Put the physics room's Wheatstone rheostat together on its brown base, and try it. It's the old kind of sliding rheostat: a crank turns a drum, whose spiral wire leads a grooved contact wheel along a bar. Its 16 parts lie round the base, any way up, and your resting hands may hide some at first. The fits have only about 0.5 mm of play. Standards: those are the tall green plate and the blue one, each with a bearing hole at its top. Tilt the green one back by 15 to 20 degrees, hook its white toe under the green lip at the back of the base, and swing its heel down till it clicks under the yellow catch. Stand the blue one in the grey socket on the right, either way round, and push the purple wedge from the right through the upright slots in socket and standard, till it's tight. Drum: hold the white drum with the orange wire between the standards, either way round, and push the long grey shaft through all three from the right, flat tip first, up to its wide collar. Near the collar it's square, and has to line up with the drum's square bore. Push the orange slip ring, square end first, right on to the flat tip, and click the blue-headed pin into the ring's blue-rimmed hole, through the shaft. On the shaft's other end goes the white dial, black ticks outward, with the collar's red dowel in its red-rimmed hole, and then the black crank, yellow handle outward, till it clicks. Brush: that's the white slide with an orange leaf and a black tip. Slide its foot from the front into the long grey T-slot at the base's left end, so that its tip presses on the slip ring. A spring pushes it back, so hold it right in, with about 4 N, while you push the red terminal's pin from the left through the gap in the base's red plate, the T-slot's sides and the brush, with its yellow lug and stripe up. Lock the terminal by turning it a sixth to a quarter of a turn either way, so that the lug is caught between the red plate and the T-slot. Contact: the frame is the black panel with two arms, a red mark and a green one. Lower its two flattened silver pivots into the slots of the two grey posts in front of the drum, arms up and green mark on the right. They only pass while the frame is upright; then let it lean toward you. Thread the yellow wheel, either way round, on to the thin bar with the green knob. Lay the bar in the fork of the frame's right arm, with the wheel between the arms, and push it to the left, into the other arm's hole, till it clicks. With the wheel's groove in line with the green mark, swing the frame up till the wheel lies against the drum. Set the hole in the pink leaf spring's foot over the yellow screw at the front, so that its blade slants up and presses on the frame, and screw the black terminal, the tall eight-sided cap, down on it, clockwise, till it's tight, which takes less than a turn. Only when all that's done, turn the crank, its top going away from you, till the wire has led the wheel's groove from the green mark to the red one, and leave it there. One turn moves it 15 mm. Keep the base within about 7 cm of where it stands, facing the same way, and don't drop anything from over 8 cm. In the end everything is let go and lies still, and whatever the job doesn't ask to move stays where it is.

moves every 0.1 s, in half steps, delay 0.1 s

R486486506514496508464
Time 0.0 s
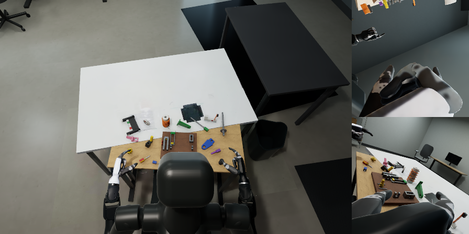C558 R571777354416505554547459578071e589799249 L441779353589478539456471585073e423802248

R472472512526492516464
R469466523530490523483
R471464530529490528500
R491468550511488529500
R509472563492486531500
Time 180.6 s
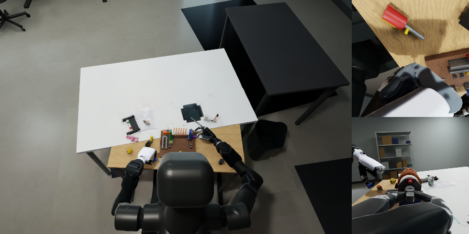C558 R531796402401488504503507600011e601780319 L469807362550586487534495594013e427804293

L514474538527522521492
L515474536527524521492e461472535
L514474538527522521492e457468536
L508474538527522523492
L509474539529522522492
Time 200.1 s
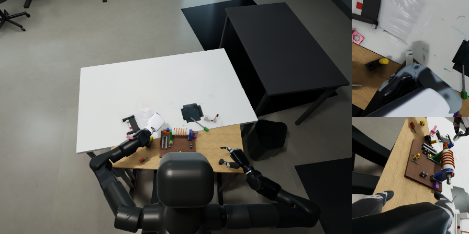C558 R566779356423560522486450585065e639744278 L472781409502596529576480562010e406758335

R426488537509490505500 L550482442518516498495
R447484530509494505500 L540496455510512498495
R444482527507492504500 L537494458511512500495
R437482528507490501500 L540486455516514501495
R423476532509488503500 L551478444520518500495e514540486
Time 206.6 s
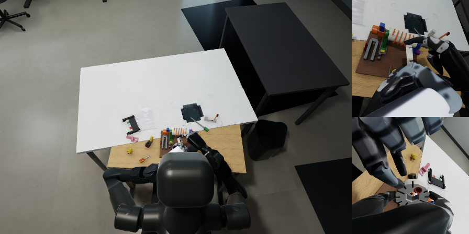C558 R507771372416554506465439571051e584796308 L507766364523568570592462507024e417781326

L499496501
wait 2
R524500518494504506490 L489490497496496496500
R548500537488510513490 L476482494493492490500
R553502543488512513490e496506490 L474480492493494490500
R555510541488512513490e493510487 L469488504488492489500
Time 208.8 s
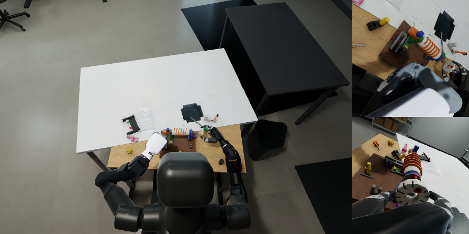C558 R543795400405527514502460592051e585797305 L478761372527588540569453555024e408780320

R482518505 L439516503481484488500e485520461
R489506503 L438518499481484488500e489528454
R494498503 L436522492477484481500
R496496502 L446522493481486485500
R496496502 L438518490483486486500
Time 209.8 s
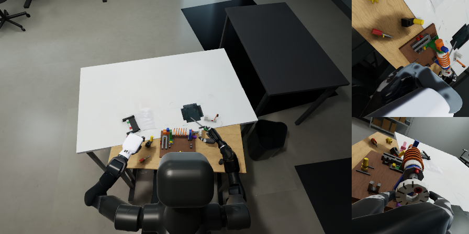C558 R540797400404526514502459591051e584797305 L453766368546587520543459580024e398783301

L433516480484484482500e483506442
L430520475481482476500e488512434
L444520480484484482500
L446524476484484482500
L444522472484484476500
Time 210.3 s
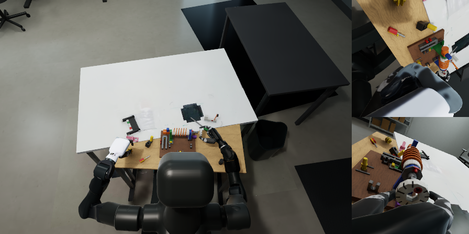C558 R541796401404526515503459591051e584797305 L439768362558580514527464589024e393784287

L449520479485484481500
L457518478487486485500
L463510478491488486500
L463508481493488487500
Re511496500 L468510484494490489500
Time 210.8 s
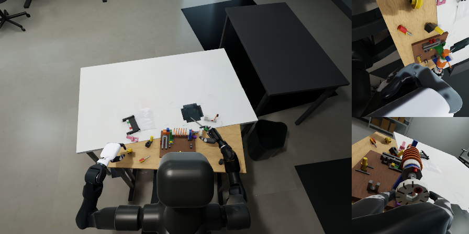C558 R541796401404526515503459591051e584797305 L430770358567573514514469594024e393785278

Re513496501 L477508489494494492500
L481506491497496494500
L484502493497496494500
L483502492497496494500
L483502492497496494500
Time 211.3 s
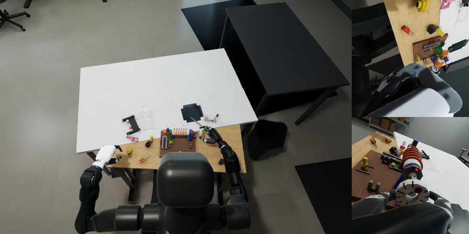C558 R541797400405526514503459591051e586797305 L425771355571569515509471595024e392785274

L483502492498494496500
L487504493
L493504496
hold
hold
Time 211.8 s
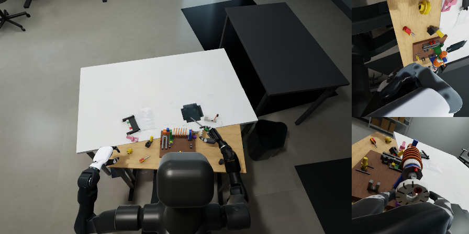C558 R541797400405526515503459591051e586797305 L423771354572568516506471596024e392785271

hold
R497498500506500503490
R492498500511500503490
R489500500513498501490
R487504499514498500490
R492504500508498500490
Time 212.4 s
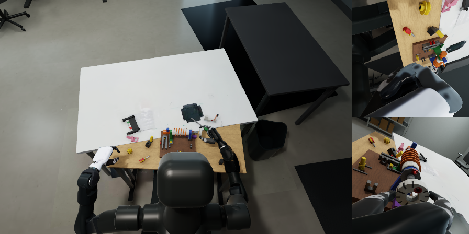C558 R540795401404524516503453588051e585797305 L422771354572568516505471596025e392785271

R494504500
R496502499
R496502499
R496502499
hold
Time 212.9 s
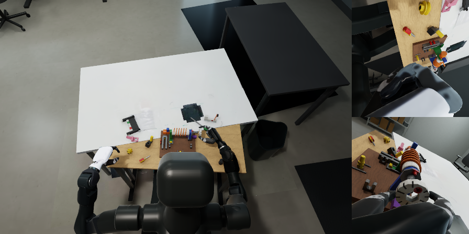C558 R539796401404523516503451587051e584797306 L422771354572568516505471596025e392785271

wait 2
R499502499
R497502497
R494502497
R494502497
R493502499
R493502499
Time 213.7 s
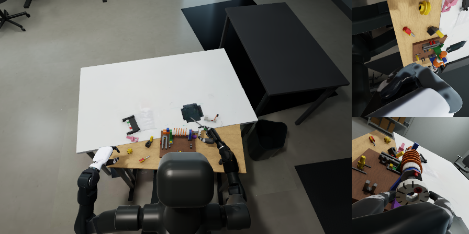C558 R538796401404523516502450587051e584797306 L422771354572568516505471596025e392785271

R493502499e511496500
R493502499e514496500
R491502497
R493498502
R489498500
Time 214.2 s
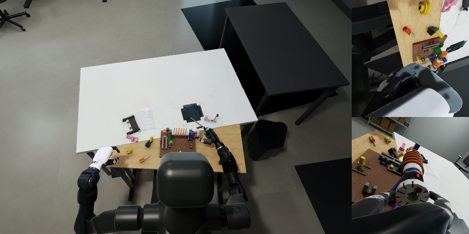C558 R536797400404523516502451587051e584797306 L422771354572568516505471596025e392785271

R487496502
R484498502
R484498502
R486498500e503498503
R486498500e506496503
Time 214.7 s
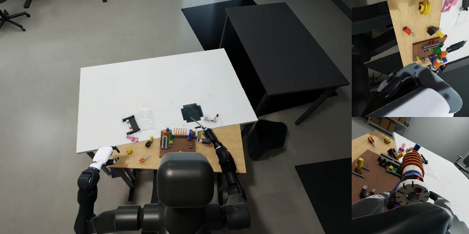C558 R533797400404523516502451587051e583797306 L422771354572568516505471596025e392785271

R486498500
R490498502
R487498502
R486498500
R483498500
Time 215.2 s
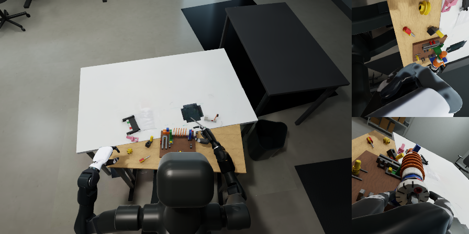C558 R530797401404523516503451587051e583797307 L422771354572568516505471596025e392785271

R483498500
R489498500
R494498500e507496501
Re510496501
hold
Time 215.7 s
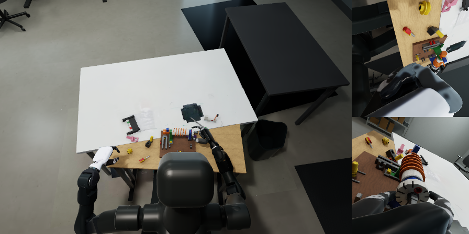C558 R528797401404523517503450587051e582797307 L422771354572568516505471596025e392785271

hold
hold
hold
R496498499
R493498499
R493498499
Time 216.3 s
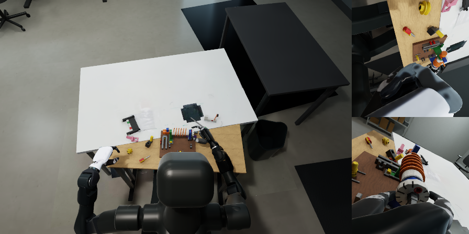C558 R528797401404524517503451587051e582797307 L422771354572568516505471596025e392785271

R490498499
R491500497
R493498499
R491498497
R493500499
R493500499
R494500497
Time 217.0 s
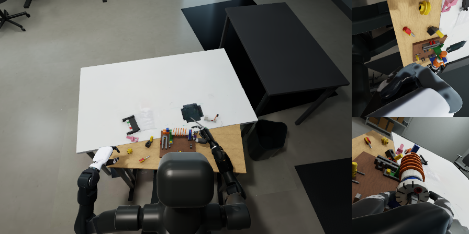C558 R528797401404523517504451587051e582797307 L422771354572568516505471596025e392785271

R494498497
R496498499
R496498499
R496498499500500500525
R496498499500500500525
R496498499500500500517
R504502501499502499505
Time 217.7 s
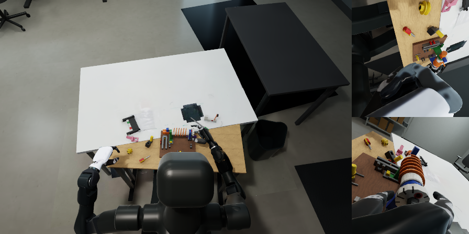C558 R526796401404523517503450587064e582797307 L422771354572568516505471596025e392785271

R504502501
hold
R504504501
R524500495
R544496492
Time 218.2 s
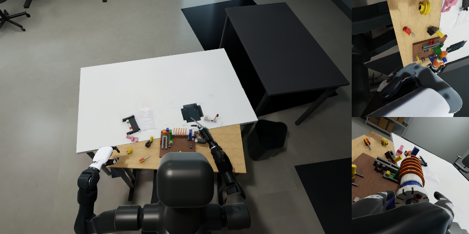C558 R526795401404523517503450587065e582797307 L422771354572568516505471596025e392785271

R544478486501496493500
R538470484502494483500
R494444489505490474475
R455428493506486467475
R426412496508482466487
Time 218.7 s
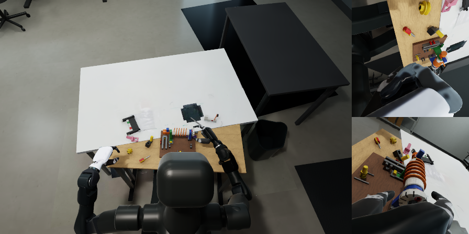C558 R529790397407535511492451587053e589794308 L422771354572568516505471596025e392785271

R415404496509480467500
R419422498511482469500
R425440500511482469500
R446462501507488479500
R445478503507490479500
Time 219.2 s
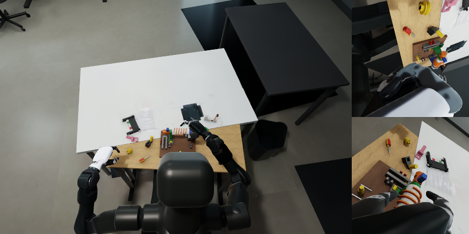C558 R511776395419559499466454582047e587784324 L422771354572568516505471596025e392785271

R435494502506490473500e447476547
R439500497502490477500e443488534
R432494496502488480500
R428502498502488474500
R442500500502492480500e441484530
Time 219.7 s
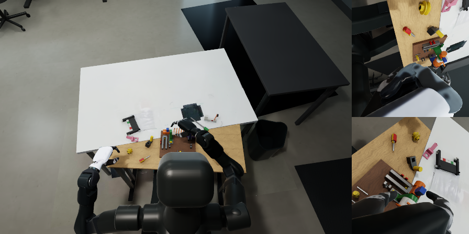C558 R497777394434575495449461577047e577779333 L422771354572568516505471596025e392785271

R438494499504490479500e428486526
R426502496502488477500
R435502496501490482500
R436508494504486482500
R442524497504486479500e432492507
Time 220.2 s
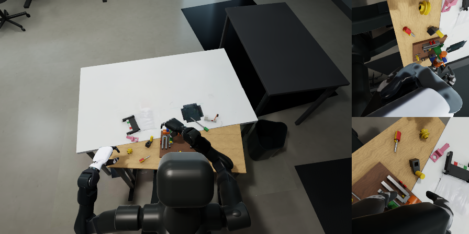C558 R483779393450586491437471572047e563774340 L422771354572568516505471596025e392785271

R449530498504488479500e431498500
R449528487498490487500
R463524492500492492500
R474522498501494493500
R483522500501496493500e474504495
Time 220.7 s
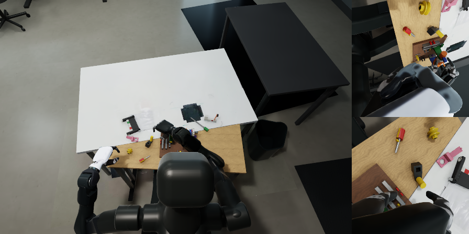C558 R473786392464592489427479565047e552772341 L422771354572568516505471596025e392785271

R489514503501496496500e479506493
R486510498499496499500
R492512500500498497500
R493514502501498496500
R493514502500498494500
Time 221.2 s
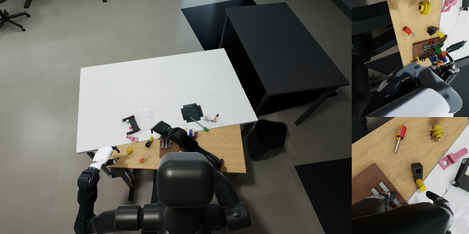C558 R470789392468594489424482562047e548772340 L422771354572568516505471596025e392785271

R492512503
R494506503
R497502503
hold
R502500504
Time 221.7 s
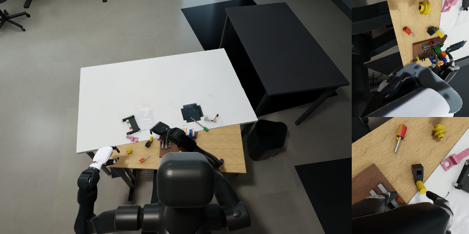C558 R469791392470595488423484562047e546772340 L422771354572568516505471596025e392785271

R502500504
R502500504
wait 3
R487520499501494493500
R472542498504488484500
R456556494502486480500
R449556490502484480500
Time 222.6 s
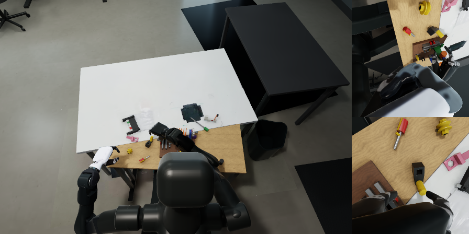C558 R466797393477597488420488558047e544770340 L422771354572568516505471596025e392785271

R454542490502488483500
R462536491500492486500
R469532492497494489500e460470504
R474530495498494490500e463470504
R486514500501496493500
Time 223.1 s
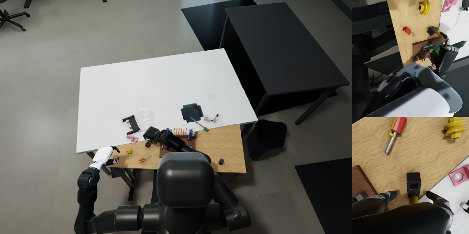C558 R458808391490599487414498552046e533766340 L422771354572568516505471596025e392785271

R490510496
R491514495
R493520493
R496520493496500499500
R497512494
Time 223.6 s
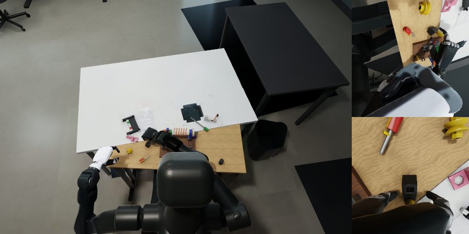C558 R456811391493599488414500550046e530764340 L422771354572568516505471596025e392785271

R497512494
R497512494
R496516493e501496501
R497512494e503494506
R504508501
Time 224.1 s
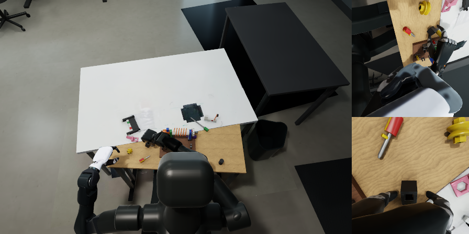C558 R455814390493599486413501549046e529764340 L422771354572568516505471596025e392785271

R502498504
R503498503
hold
hold
R500500500500500500460
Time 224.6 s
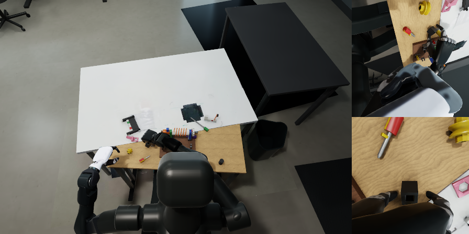C558 R456814390493599487413501550046e529763340 L422771354572568516505471596025e392785271

R500500500500500500460
R500500500500500500481
R500500500500500500481
R500500500500500500480
R500482500
R500464500
R500452503
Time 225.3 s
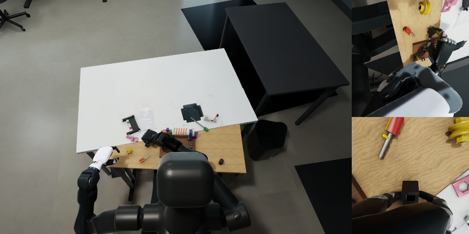C558 R456813390493599486413501550025e530763341 L422771354572568516505471596025e392785271

R502448504
R500466506
R500482506
R500496503
hold
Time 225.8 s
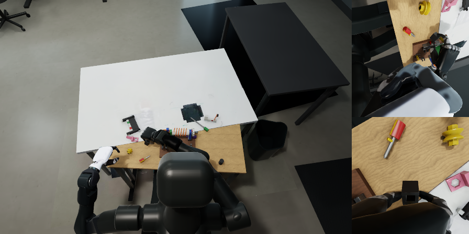C558 R456806390494599487413501549025e531760342 L422771354572568516505471596025e392785271

hold
R492494503492502514490
R482490505485502530490
R480492509482500536490
R486498509480500536490
R490482507478502534490
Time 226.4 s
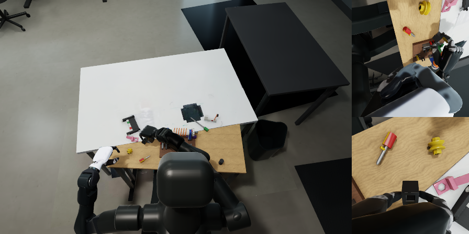C558 R451803391475594478414488549025e532761343 L422771354572568516505471596025e392785271

R492464506480502533490
R504426504482502524490
R518398504485502516490e546474527
R544388509492504512490e569476532
R566394518500506506490
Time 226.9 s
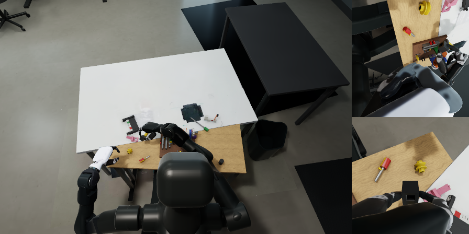C558 R451787390454580462419479555025e537760345 L422771354572568516505471596025e392785271

R581436519504508507490
R585470521509510508490
R590496519507510510490
R567508514503508506490
R567508514504508504490
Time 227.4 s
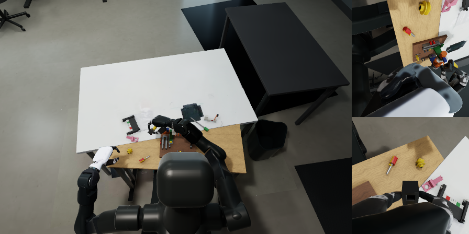C558 R467774393447579468423471557025e554761347 L422771354572568516505471596025e392785271

R571502512507508507490
R580500512507508510490
R567506514504508507490
R567508511506508506490
R571500510507506507490
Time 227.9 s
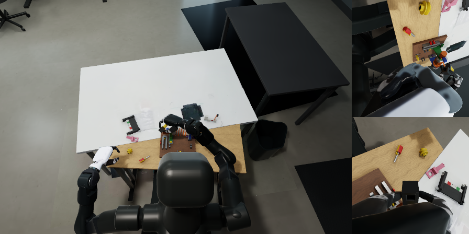C558 R482774396441577475428464560025e568766344 L422771354572568516505471596025e392785271

R579498509509506508490
R565504513506508506490
R564506508504506507490
R569502505506506508490
R581500508509506508490
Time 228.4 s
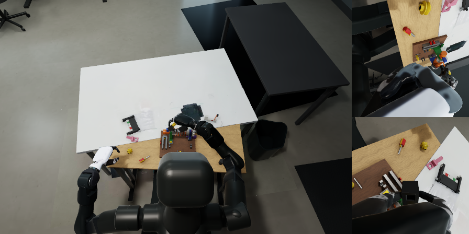C558 R495772397435574482433456560025e578770340 L422771354572568516505471596026e392785271

R565504510506506506490
R565504507504506504490
R569500505506506508490
R581500505509506508490
R565506507506506506490
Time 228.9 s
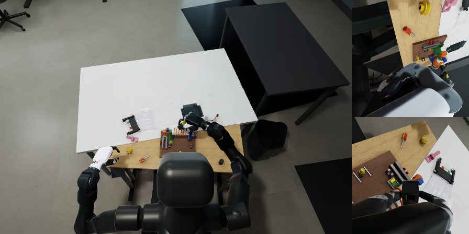C558 R511771399430571489438448559025e589772335 L422771354572568516505471596026e392785271

R564508506503506506490
R571502507504506510490e552492475
R582502506506506508490e559490470
R570510508504508501490
R565512507492510509490
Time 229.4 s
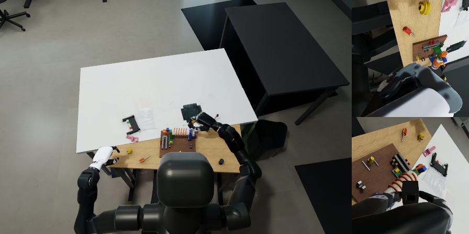C558 R526770400425566495444441559025e599771329 L422771354572568516505471596026e392785271

R568510507482512519490
R560516510472516520490
R547522512468518519490
R530522506466516518490
R521522504466514518490
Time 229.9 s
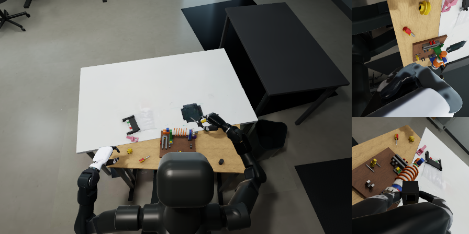C558 R538771403415552494461446575025e604772324 L422771354572568516505471596026e392785271

R520520502465514519490
R520518502465514519490
R520518502466516518490
R520518502468516516490
R520518500468516516490
